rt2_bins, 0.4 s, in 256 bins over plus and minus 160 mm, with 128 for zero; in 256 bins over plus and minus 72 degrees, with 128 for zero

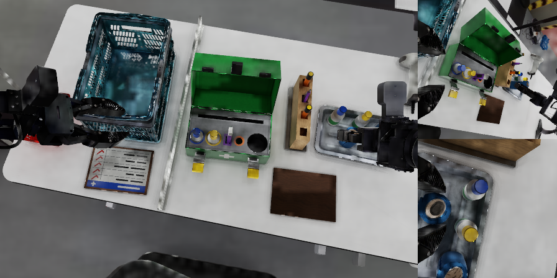R 516 -334 58, 42 6 -91, 14 -99 0, 46. L 381 223 260, 29 -71 -65, -92 -39 1, 45. Camera 149 3 913, 33 5 -94, 15 -99 0

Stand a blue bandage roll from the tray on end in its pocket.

0 129 128 135 128 128 128 159 128 128 128 128 128 128 139
